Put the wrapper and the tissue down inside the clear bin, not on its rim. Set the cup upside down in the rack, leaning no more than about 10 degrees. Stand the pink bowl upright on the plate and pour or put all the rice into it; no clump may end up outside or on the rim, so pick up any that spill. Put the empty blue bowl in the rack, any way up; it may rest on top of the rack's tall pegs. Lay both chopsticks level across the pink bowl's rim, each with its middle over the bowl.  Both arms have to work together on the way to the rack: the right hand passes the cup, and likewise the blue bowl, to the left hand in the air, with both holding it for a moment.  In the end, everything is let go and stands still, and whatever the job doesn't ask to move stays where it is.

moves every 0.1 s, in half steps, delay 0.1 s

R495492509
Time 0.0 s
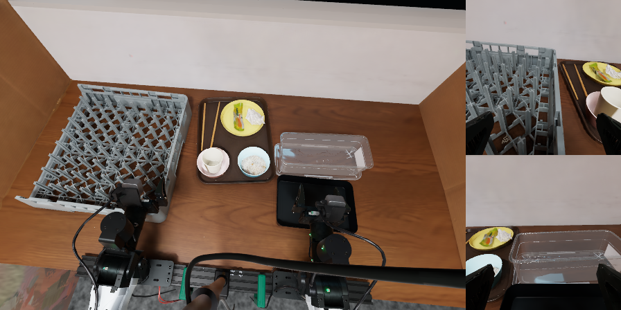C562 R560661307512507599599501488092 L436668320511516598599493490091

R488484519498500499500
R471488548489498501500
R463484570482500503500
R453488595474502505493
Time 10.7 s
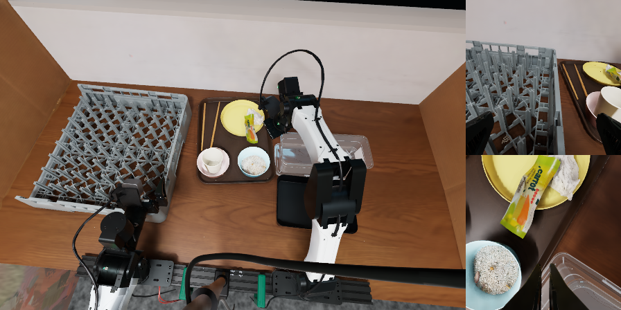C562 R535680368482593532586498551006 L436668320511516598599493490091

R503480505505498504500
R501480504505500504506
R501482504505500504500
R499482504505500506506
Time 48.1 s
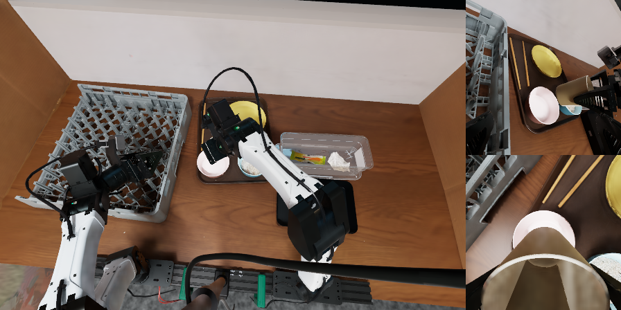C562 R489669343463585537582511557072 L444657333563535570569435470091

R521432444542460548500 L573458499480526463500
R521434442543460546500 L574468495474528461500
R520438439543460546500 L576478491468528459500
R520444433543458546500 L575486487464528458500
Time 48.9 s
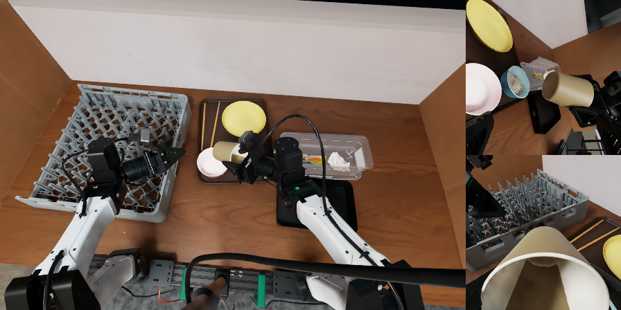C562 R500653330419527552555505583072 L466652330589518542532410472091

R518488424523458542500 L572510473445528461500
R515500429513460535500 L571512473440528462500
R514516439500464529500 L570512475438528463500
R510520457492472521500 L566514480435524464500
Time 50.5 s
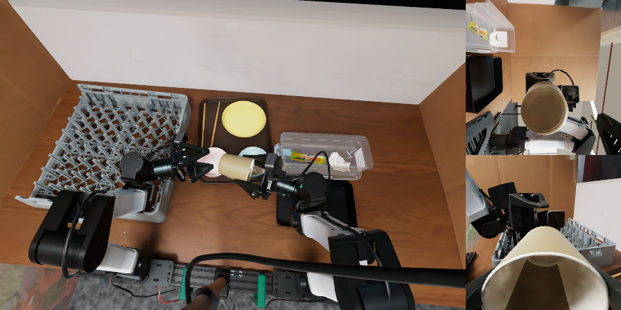C562 R504650318406493534534501594072 L485650325598493516493400501091

L500510506492498500500
L500510508492498500500
L500510508492498500500
L500510506492498500500
L500510506492498500500
L500510506492498500500
L500510508492498500500
L500510508492498500500
L500508506492498500500
L500506506494498500500
L500506506494498500500
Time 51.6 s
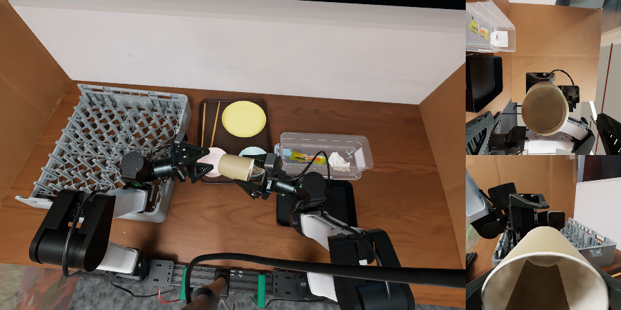C562 R504650318406493534534502594072 L485651325598493516493400502091

L500506506494500500500
L501504504
L501504504
L500504506
L500504506
L500504506
L500504506
L510502503494498498500
L521498500494498498500
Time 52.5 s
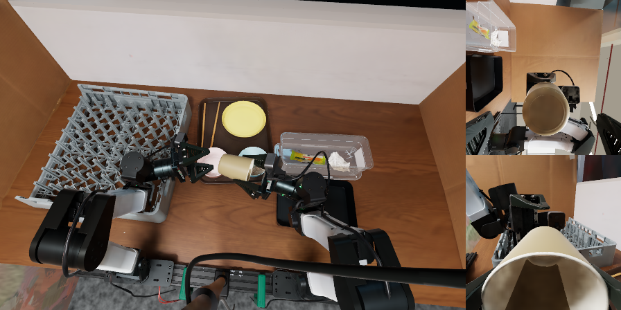C562 R504650318406493534534502594072 L485651325598494516493400503091

L533490495
L545482490501494498500
L548472487509492496500
L546468486514492496500
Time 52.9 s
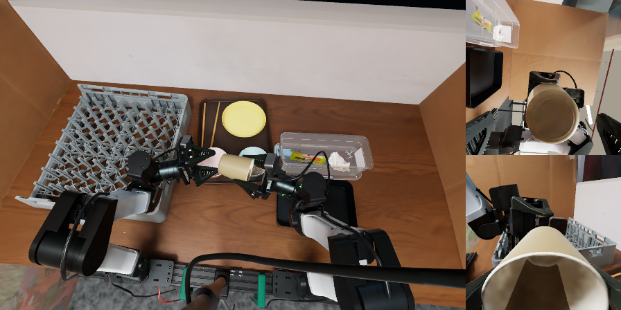C562 R504650318406493534534502594072 L490652324599495516493401510091

L543474490511492497500
L543476490511492497500
L534474491514492496500
L524472495516494496500
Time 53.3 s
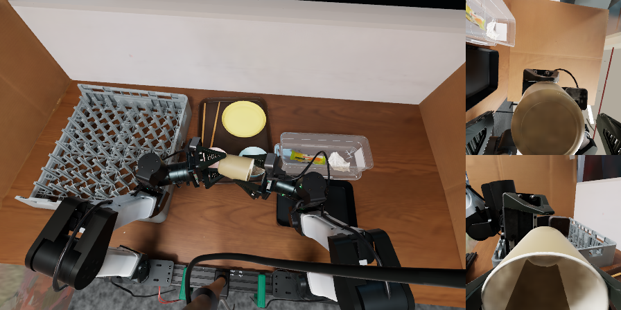C562 R504650318406493534534502594072 L497651321599494516493401508091

L508492500509496498500
L497508503506500502500
L498508501504500501495
L501508498503500503495
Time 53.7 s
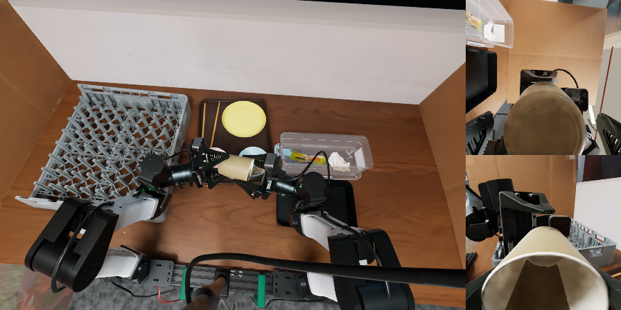C562 R504650318406493534534502594072 L498650321598494517493400507090

L501502498504500501492
L501502498504500501492
L501500498504500501492
L501500498504500499492
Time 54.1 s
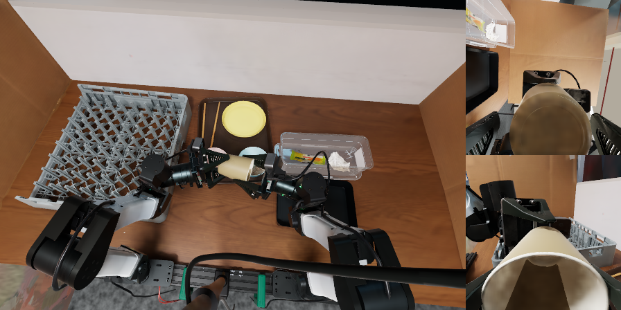C562 R504650318406493534534502594072 L498651321598495517493400507078

L501500498504500499492
L501500498504500501492
L501502498502500501492
L501502498502500501492
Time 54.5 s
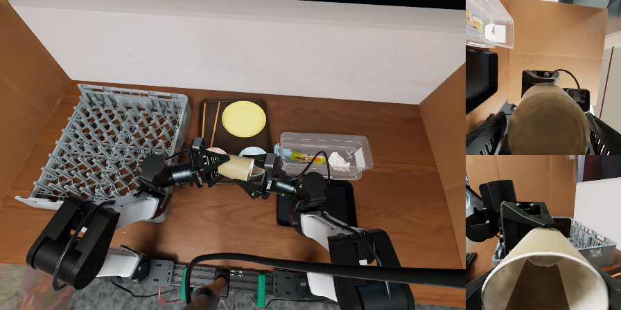C562 R504650318406493534534502594072 L498651321598494517493400506067

L501502498504500501492
L501502498504500501492
L501500498504500501495
L501500498504500501495
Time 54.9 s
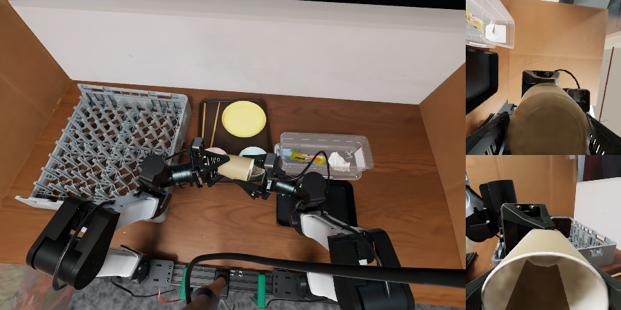C562 R504650318406493534534502594072 L498651321598494517493400506062

L501500498504500501506
hold
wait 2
R500498500500500500520
R500498500500500500520
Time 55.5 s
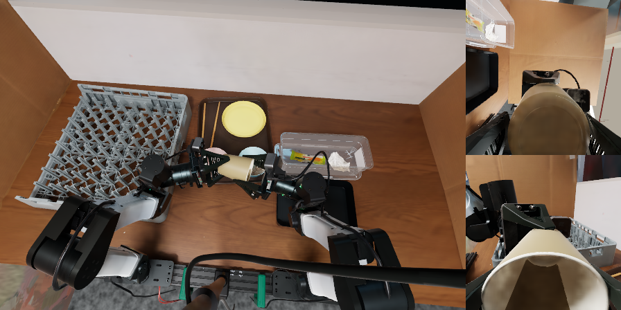C562 R504650318406493534534502594080 L498651321598495517494400506062

R500498500500500500511
L501496498
L501496498
hold
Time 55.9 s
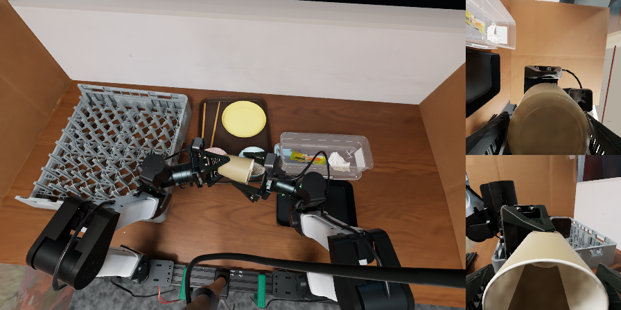C562 R504650318406493534534502594091 L498652321598495517494400505062

L489498501496500499500
L477498506
L454496516
L435492523
L432488520505504506500
L438486511507506512500
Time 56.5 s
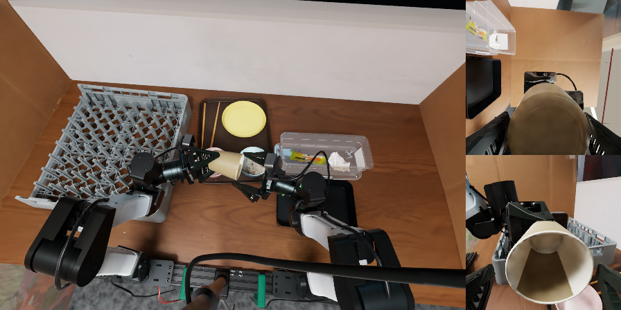C562 R504650318406493534534502594091 L490651325598495520494400504062

R494492505504502495500 L452472500520506518500
R489488509507504490500 L460448494539506522500
R474480517515512477495 L464448494549504525500
R462480529518520468495 L463454498553504526500
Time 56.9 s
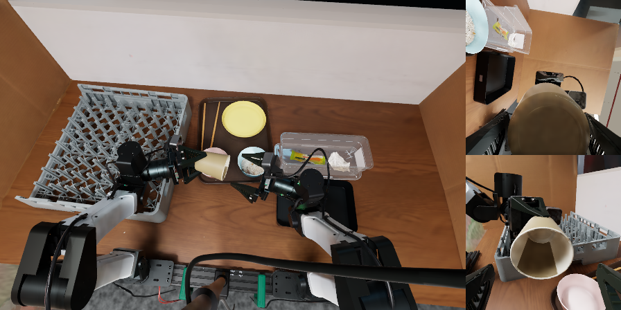C562 R502652318406499535534508594090 L481653325598508521505401514062

R453496538517526455492 L460464507554502530500
R449514554513534448492 L456470514556500535500
R447540566507538440492 L444478519560500545500
R449556573500540435492 L432488526559498555500
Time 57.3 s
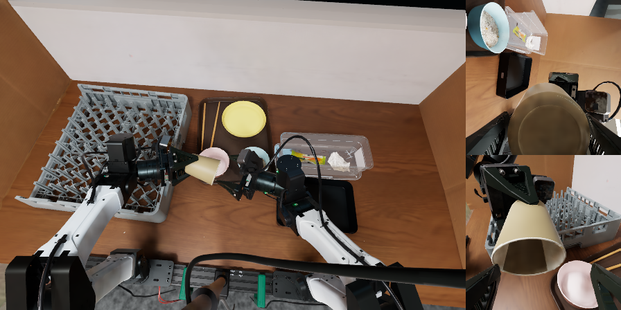C562 R492655320412524540542504590079 L473654322595523521521403511062

R450572577493544433492 L415488525564500567500
R452580578486546433492 L405488524565500575500
R455574574487546438492 L398494522562502581500
R457566575490546443492 L392496518556500585500
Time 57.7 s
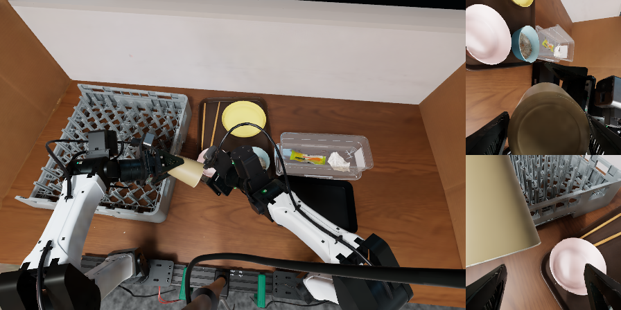C562 R480668326434559547555496583067 L461655322584546529549413498062

R465566569494540457492 L389494515550500586500
R469568564498532470492 L385492514542496585500
R483562549501524484492 L381500513536494583500
R490552535502516492492 L380506511532492582500
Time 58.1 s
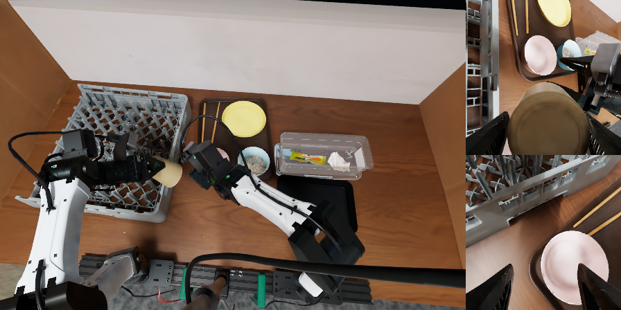C562 R473681335459575551565485574053 L442657322556570544582446483062

R501538517501510496492 L381510507526490581500
R507534504499506498492 L384516504523488578500
R507530498497502497492 L398530506518488574500
R506532495495502496492 L411540511515488571500
